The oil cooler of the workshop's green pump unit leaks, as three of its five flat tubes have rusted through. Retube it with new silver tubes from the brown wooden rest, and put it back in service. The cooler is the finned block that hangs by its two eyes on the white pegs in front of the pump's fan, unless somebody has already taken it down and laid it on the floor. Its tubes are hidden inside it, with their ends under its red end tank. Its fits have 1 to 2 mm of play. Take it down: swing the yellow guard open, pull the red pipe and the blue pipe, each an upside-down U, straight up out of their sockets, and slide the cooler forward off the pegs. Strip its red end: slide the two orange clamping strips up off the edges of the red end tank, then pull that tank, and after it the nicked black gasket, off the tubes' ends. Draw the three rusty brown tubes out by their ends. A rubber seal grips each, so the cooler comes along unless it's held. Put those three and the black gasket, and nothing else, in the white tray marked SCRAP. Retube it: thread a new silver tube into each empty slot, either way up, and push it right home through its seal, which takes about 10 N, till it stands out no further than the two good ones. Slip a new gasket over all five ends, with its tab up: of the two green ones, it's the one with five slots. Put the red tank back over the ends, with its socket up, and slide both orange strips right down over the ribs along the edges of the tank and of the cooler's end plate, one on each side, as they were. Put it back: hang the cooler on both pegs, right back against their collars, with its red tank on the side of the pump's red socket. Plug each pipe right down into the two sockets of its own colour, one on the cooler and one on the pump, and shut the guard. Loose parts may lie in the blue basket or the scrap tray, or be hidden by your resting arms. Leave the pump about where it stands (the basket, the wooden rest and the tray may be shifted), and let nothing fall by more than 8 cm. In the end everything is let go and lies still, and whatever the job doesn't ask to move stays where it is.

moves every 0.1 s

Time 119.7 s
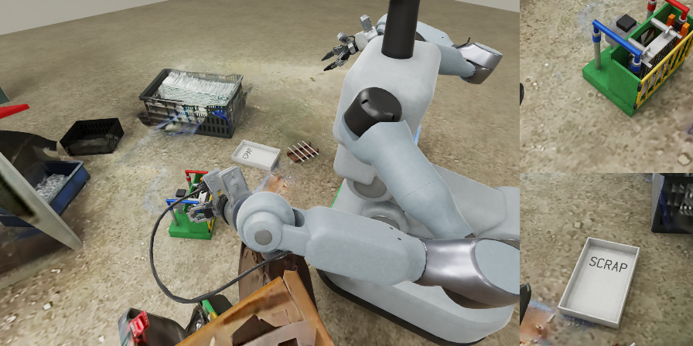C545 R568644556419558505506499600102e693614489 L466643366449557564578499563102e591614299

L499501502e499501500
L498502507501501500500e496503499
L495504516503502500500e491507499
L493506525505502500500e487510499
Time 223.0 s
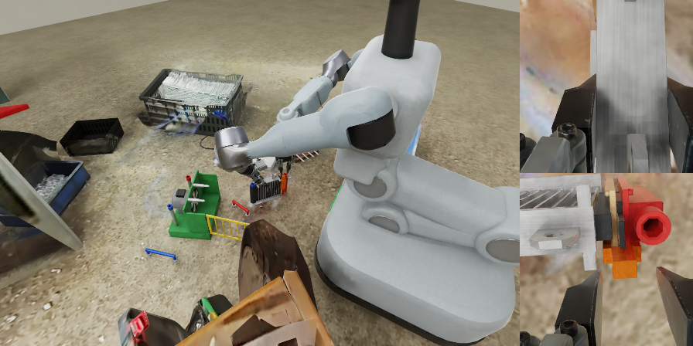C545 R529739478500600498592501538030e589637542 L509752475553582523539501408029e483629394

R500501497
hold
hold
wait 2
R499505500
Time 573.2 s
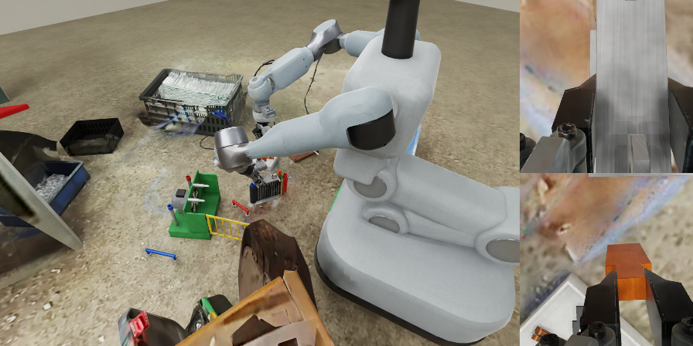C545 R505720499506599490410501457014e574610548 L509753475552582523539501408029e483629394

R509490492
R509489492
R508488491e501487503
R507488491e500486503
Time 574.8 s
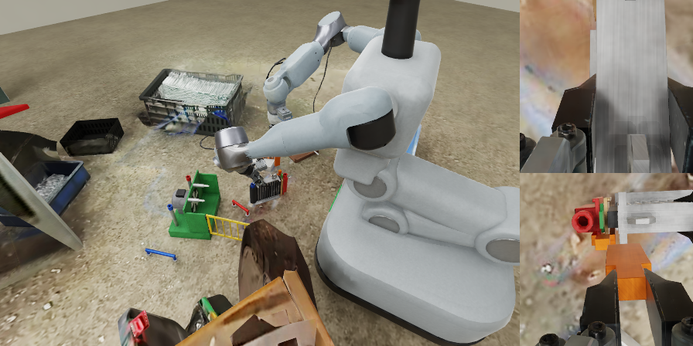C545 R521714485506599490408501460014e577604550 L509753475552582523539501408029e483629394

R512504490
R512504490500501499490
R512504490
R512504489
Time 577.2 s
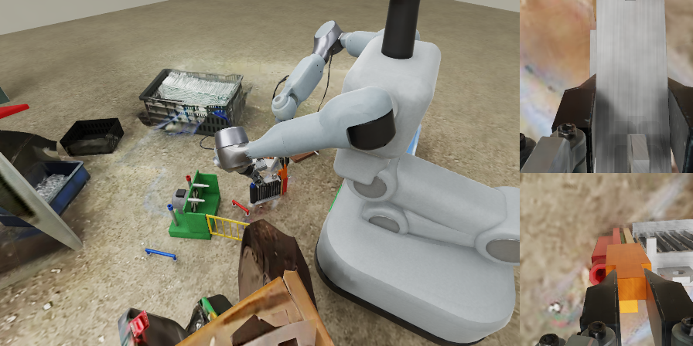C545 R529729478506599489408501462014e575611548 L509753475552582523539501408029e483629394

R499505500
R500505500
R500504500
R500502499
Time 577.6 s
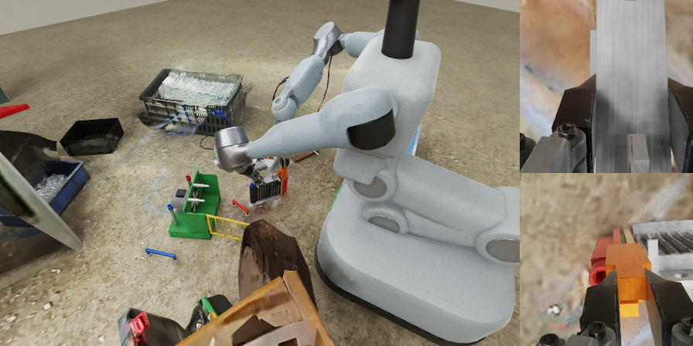C545 R529730478506599489408501462014e575612548 L509753475552582523539501408029e483629394

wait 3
R499501500
R500502500
R500502500
R500502500
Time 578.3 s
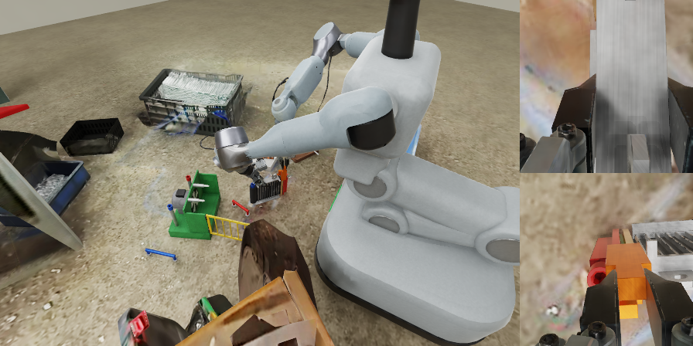C545 R529731478506599490408501462014e575612548 L509753475552582523539501408029e483629394

R500502500
R500503499
R501503499
R501503500
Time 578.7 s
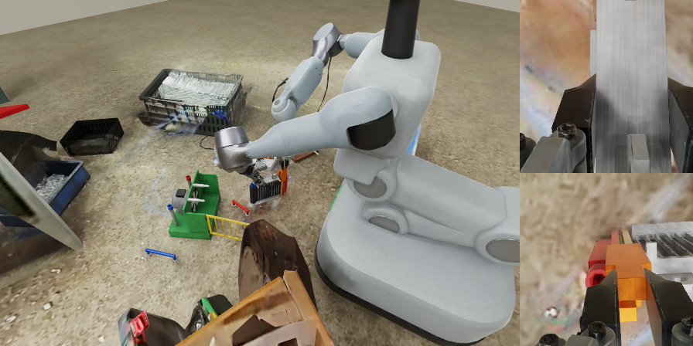C545 R529732478506599489408501462014e575613547 L509753475552582523539501408029e483629394

R500504501
R500505500
R500504500
hold
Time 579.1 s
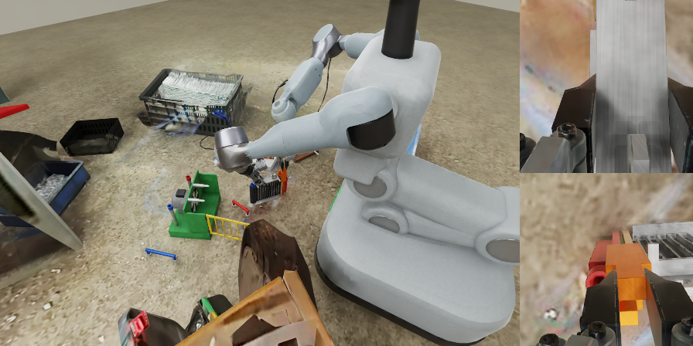C545 R529733478506599489408501462014e574614547 L509753475552582523539501408029e483629394

hold
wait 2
R500506500
R500510500
R501510500
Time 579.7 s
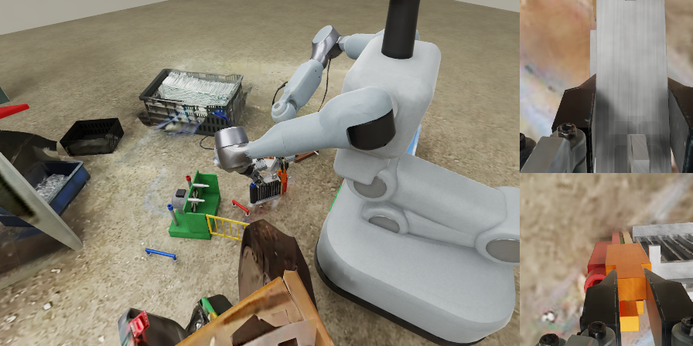C545 R529736478506599489408501462014e574615547 L509753475552582523539501408029e483629394

R500509500
R500509500
R500509500
R500508500499500501490
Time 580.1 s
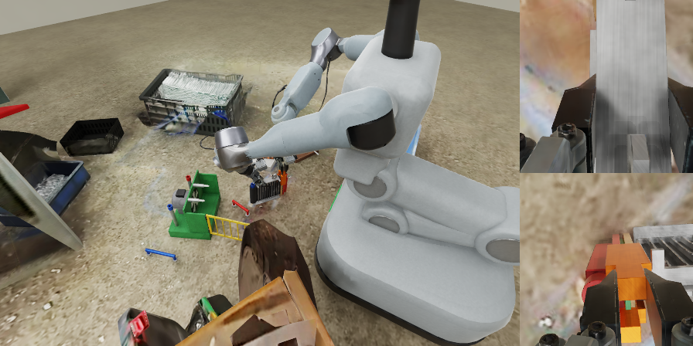C545 R529739478505599489408501462014e574617546 L509753475552582523539501408029e483629394

R500506500
R500505501
R500505501
R500506501
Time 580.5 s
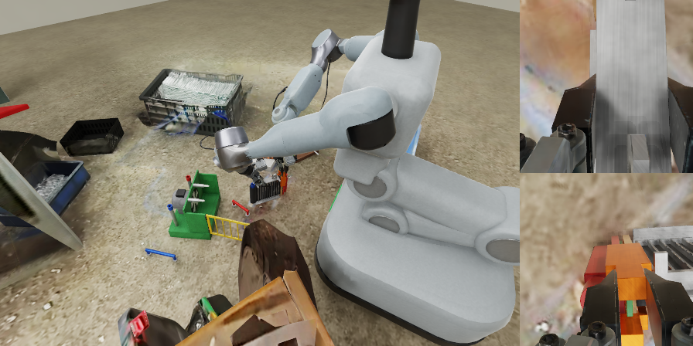C545 R529741478505599489408500462014e574618546 L509753475552582523539501408029e483629394

R500506500
R500505500
R500505500
R500505500
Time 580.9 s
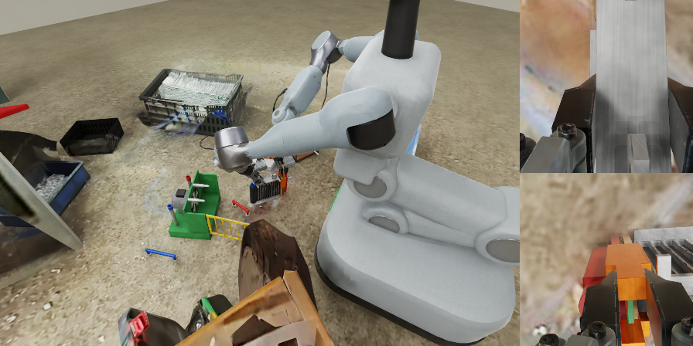C545 R529744478505599489408500462014e574619545 L509753475552582523539501408029e483629394

R500505500
R500503500
R500503500
R500504500
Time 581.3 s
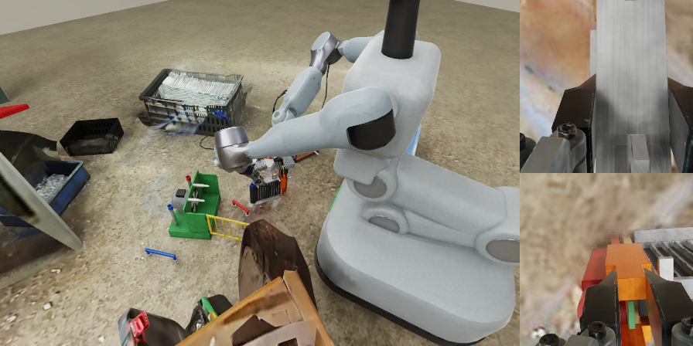C545 R529745478505599489408500462014e574620545 L509753475552582523539501408029e483629394

R500505500
R500505500
R500504500
R500503500
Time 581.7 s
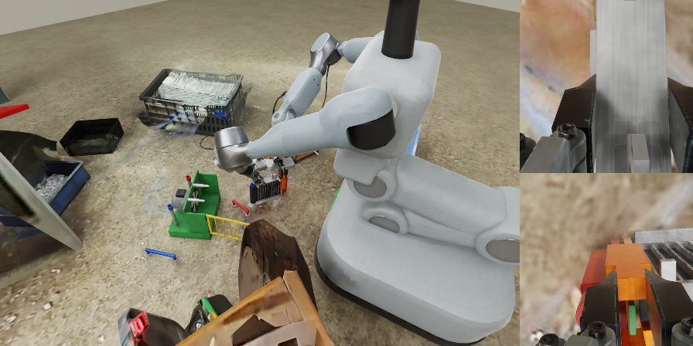C545 R529747478505599489408500462014e573620544 L509753475552582523539501408029e483629394

R500502500
R500502500
R500502500
R500502500
R500502500
R500502500
R500502500
R500502500
R500502500
R500502500
R500502500
R500502500
hold
R500500500
R500500500500500500515
R500501500500500500515
R500501500500500500513
hold
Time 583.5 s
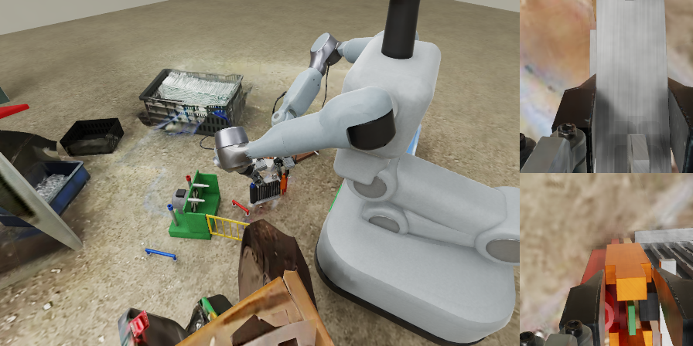C545 R529747478505599489408500462027e573621544 L509753475552582523539501408029e483629394

hold
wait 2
R500494502
R500488503
R499484505501499500500
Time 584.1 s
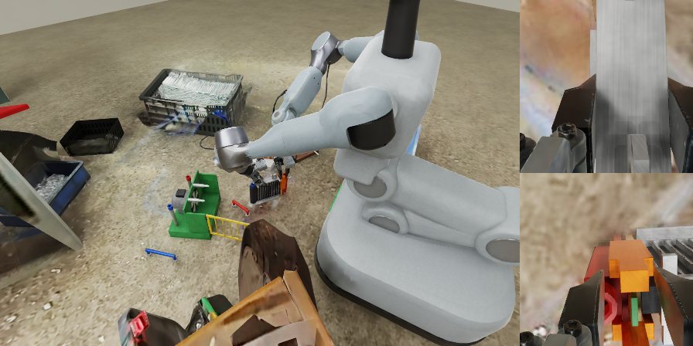C545 R529745478505599489408500461028e574619545 L509753475552582523539501408029e483629394

R498483505
R497483505500499501500
R498484505
R498484504500499500500 Le502505497
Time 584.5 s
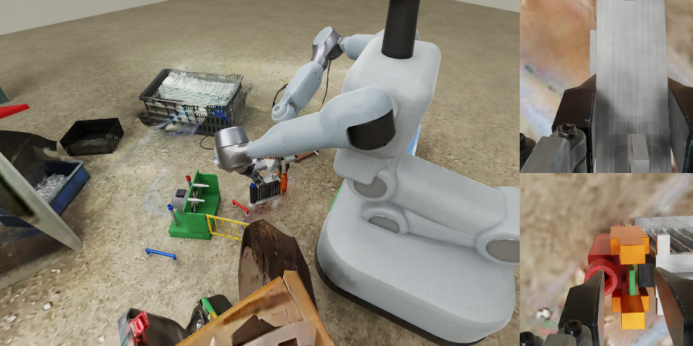C545 R528739481505599490409500460028e575615547 L509753475552582523538501408029e483629394

R499488503 Le502506496
R497492507501497501500
R499494512501495502500
R498494515502495502500
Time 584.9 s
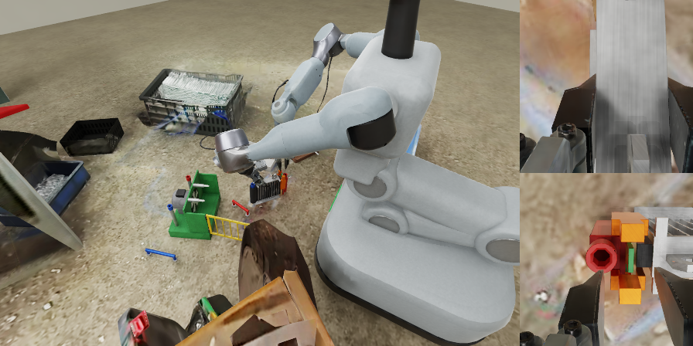C545 R528736483504599490410499455028e576613548 L509753475552582523539501408029e484631393

R499494516502495501500
R498493515502494501500
R499494516502495502500
R500496510501497501500
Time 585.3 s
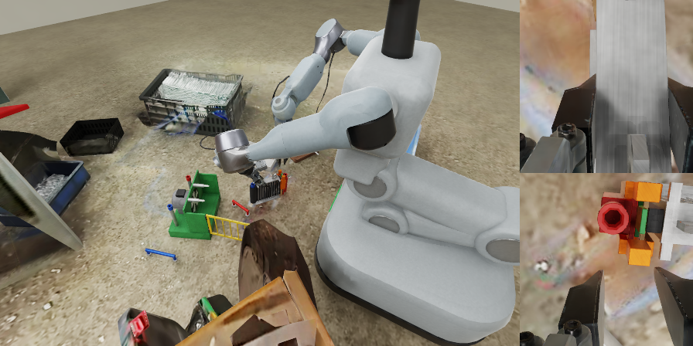C545 R527734489502600494414499448028e577609550 L509753475552582523539501408029e484631393

R500496510501497501500e501490502
R498495513501495501500
R498494516502494502500
R498495516502495502500 L500499500
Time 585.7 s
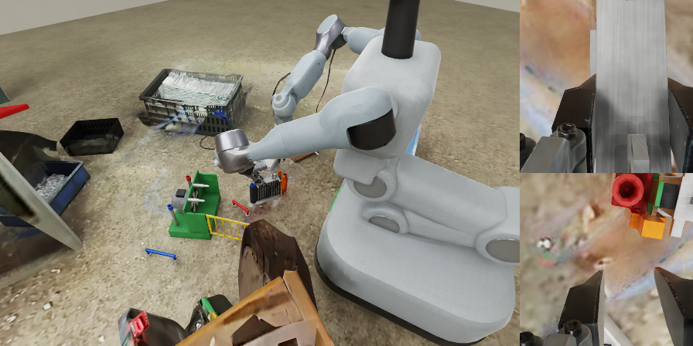C545 R527733494501600496419498442028e578605551 L509753475552582523539501408029e484631393

R499494514502495501500 Le501504496
R498494515502495502500 Le502505496
R499496510501497501500 L502499501
R500496510501497501500 L502499501500500499518
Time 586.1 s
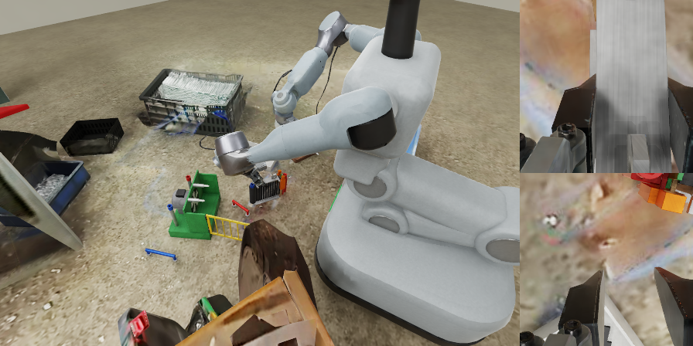C545 R526732499500600497422498437028e580603552 L509753475552582523539501408029e484632392

R498495513501495501500 L502499501500500499518
R498494516501495502500 L500500501500500500516
R497495516502495502500 L500502498499500501506
R498495515502495501500 L500502498
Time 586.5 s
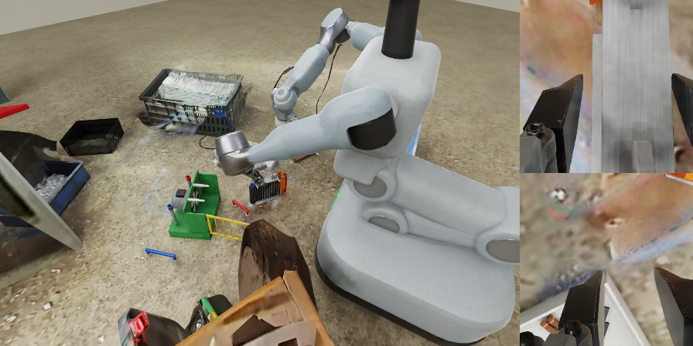C545 R525730505498600499428498431028e582600553 L509752475553582523539501408046e484632392

R498494514502495502500
R498496511501497502500 L500502498
R500496509501497501500 L498499498
R499495512501495501500 L496495498
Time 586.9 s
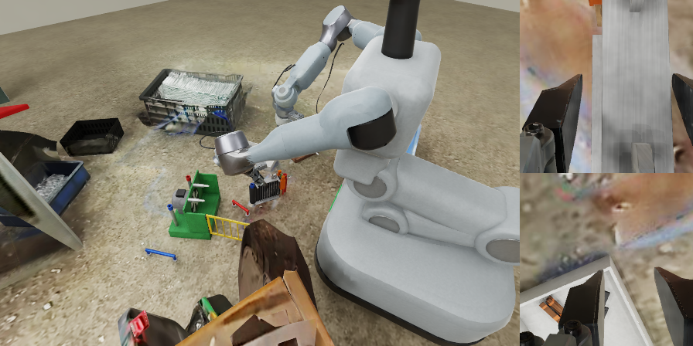C545 R525729509496600501433498426028e584598554 L509751475552582523539501408047e484631392

R498494515502495501500 L494494496
R498494516502495502500 L495494496
R497495516502495502500 L496493497
R499495516501495502500 L496493498
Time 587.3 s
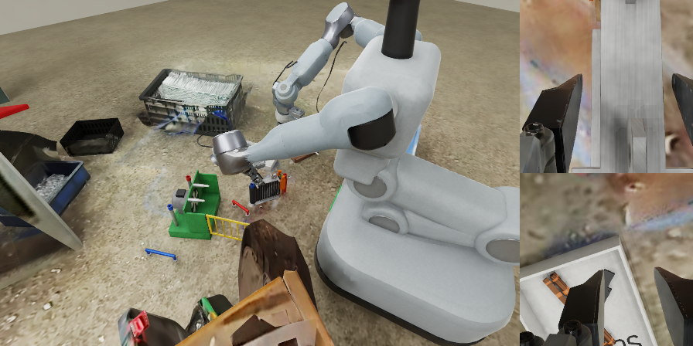C545 R524727515493600503439498421028e587596555 L507749474552582523539501408047e483629390

R498496509501497501500 L497496498
R499496511501498501500 L499497499499500503500
R498495513502495501500 L502497499498500505500
R498494517502495502500 L504495500498501505500e497495496
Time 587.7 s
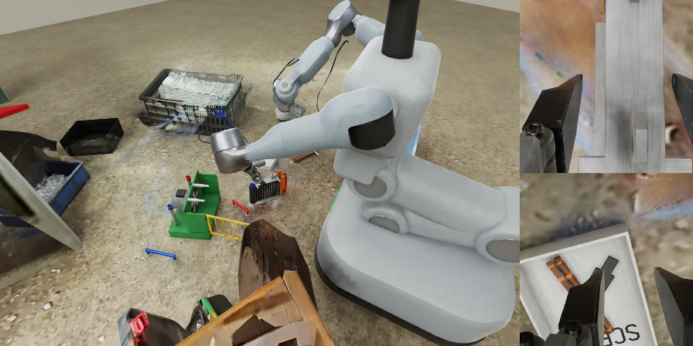C545 R524726519492600504444499417028e589594555 L506747474548585521539501408047e481627389

R497494515501496502500 L505496499498501505500e498496496
R499495515501496501500 L504496501498500504500
R498496514502496501500 L504496501499500504500
R498496512502497502500 L502497500499501504500
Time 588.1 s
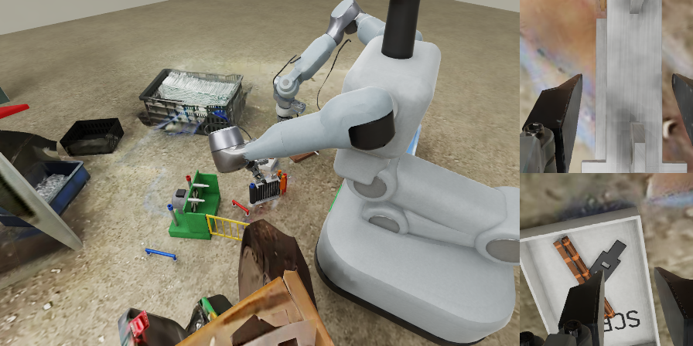C545 R523724524490599506450500413028e592593556 L507745475543588519539501408047e481625389

R498496510501497502500 L504498499498501503500
R499496509501497501500 L503499499498500503500
R499496508501497501500 L504499500499501503500
R499496508 L503500500499501503500
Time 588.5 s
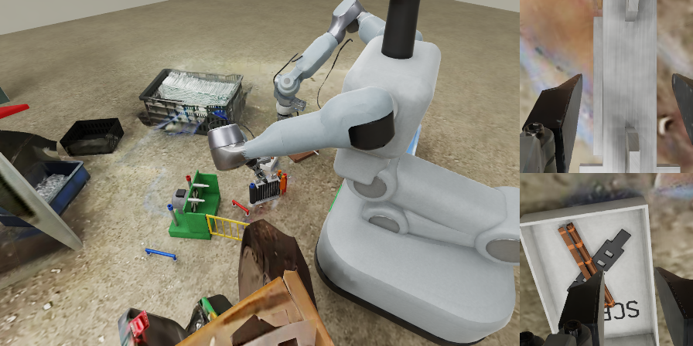C545 R522723527488599506454500411028e594592556 L508745475540590518539501408047e480624389

R499497508501498501500 L503500500499500503500
R498497508 L503500500
R499497507500499501500 L503500499499501502500
R499497507501499501500 L501501499
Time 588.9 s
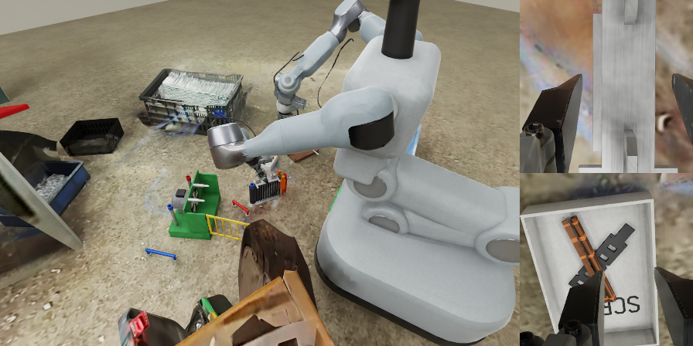C545 R522723529487599507457500410028e595591557 L508744475537592516539501408047e480623389

R499498507501499500500 L503500501499501502500
R499498506501498500500
R498497507 L502500500499500502500
R499497506500499501500 L501500499499500503500
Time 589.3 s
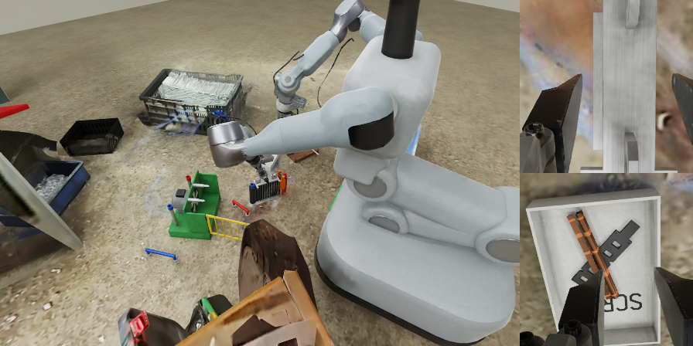C545 R522722531487599507459501409028e596590557 L509744475534593515539501408047e480622390

R499497507500499501500 L503500500
R499497506501499501500 L503500500500501502500
R498497506
R499497505500498501500 L502500500499500502500
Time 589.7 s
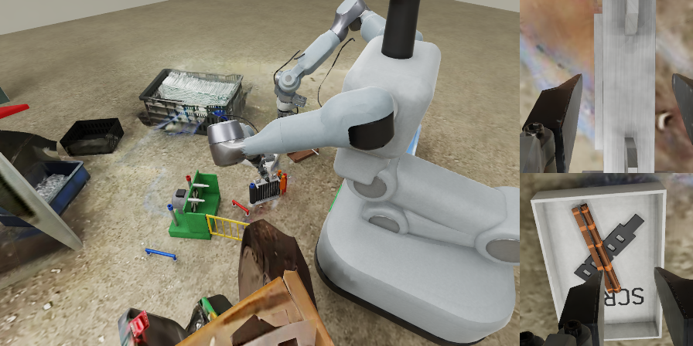C545 R522722533485599507461501408028e597590557 L509744475532594515539501408047e479622391

R499498505
R499498504e498494500 L502500500
R499498503e497495499
R498498501
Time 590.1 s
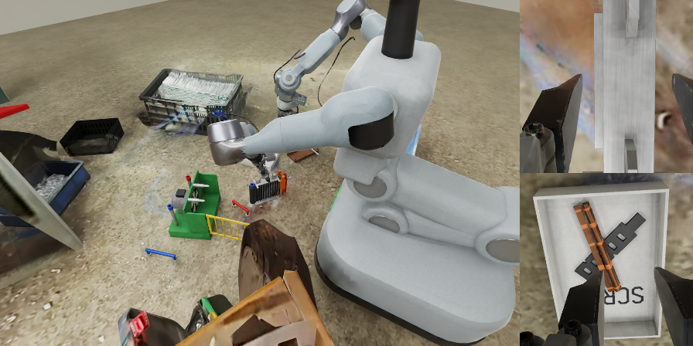C545 R522721534485599507462501407028e597589557 L510743476531594514539501408047e480622391

L500502499
L500502499
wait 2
L501505499
L502508500
L503510500
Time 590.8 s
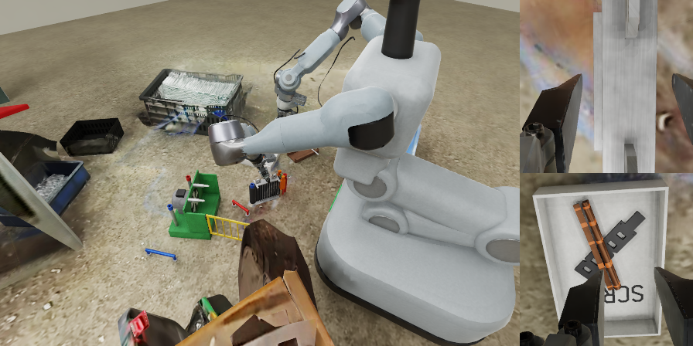C545 R522721534485599507462501407028e597588557 L510745476531594514539502408047e480622392

L503509500
L502509499
L502508499
L501507499
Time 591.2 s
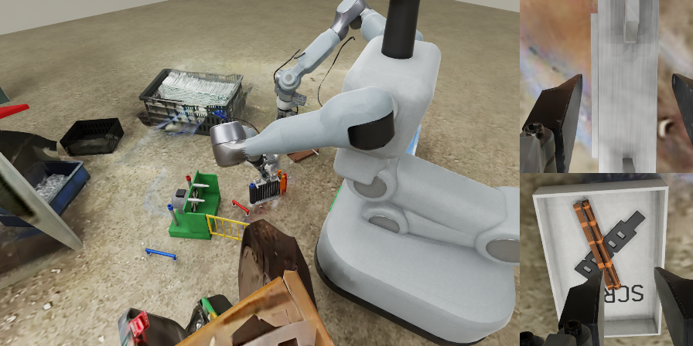C545 R522721534485599507462501407028e597588557 L511748476531594514539501408047e481624392

L502506500
L501505500
L501505500
L501505500
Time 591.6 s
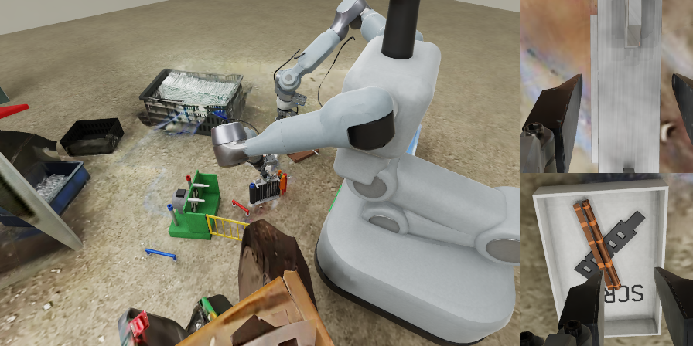C545 R522721534485599507462501407028e597588557 L512750476531594514539501408047e481625393

L502506500
L502506500
L501506500
L501505500e504509499
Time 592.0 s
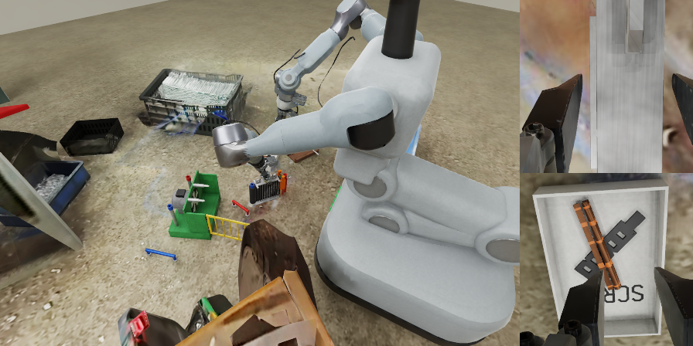C545 R522721534485599507462501407028e597588557 L512751476531594514539501408047e482626394

L501505500e504509498
L502505500
L500505499
L501504500
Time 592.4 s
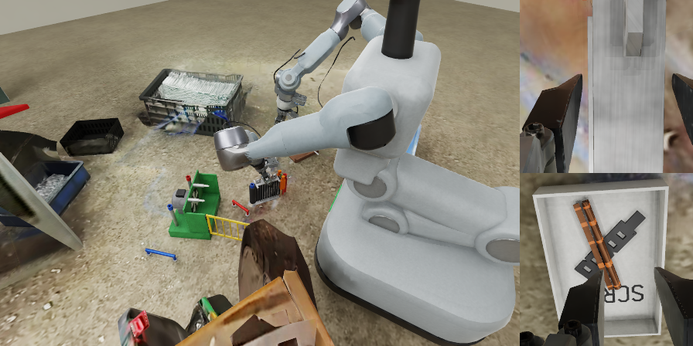C545 R522721534485599507462501407028e597588557 L513753476531594514538501408047e483629393

L501502501500501500460
L500501500500501500460
L499501500500500500465
L499501499500500500472
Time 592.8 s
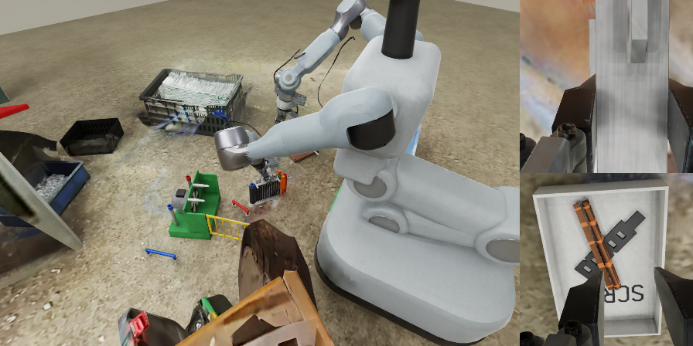C545 R522721534485599507462501407028e597588557 L513754476531594514538502407029e483629394

L499501499500500500472
L499501499500500500472
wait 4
L499495499
L499489499
L499483500499499500490
L502479504
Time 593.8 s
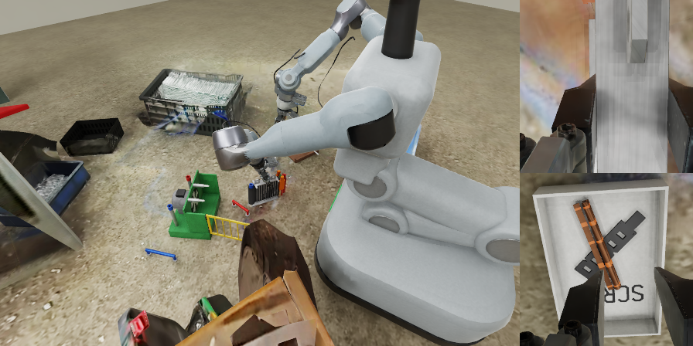C545 R522721534485599507462501407028e597588557 L512751474530595513539500408029e482627392

L503484506
L501485504502498499490
L499483502501496499490
L498480503501496500490
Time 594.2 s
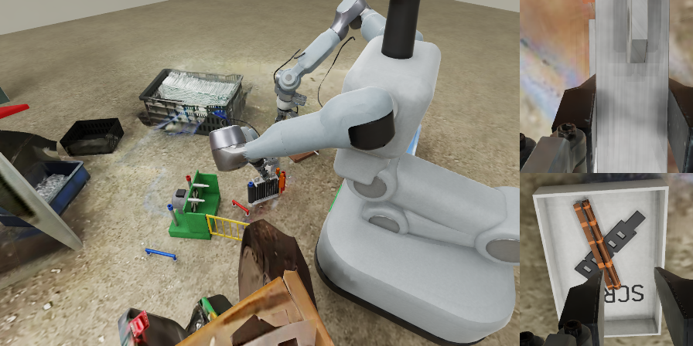C545 R522721534485599507462501407028e597588557 L511747473529595514543500410029e480625389

L499479505501496500490
L500480504502496499490
L498480504502496499490
L499485504
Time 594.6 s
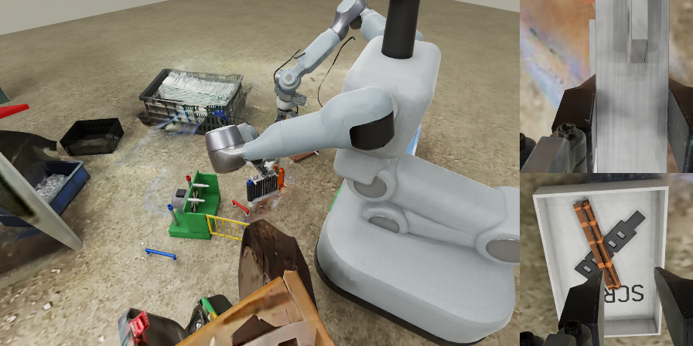C545 R522721534485599507462501407028e597588557 L509742473529594516548501412029e479622385

L498486504501497499490
L496485501501494499490
L492483500501493500490
L493483501501494500490
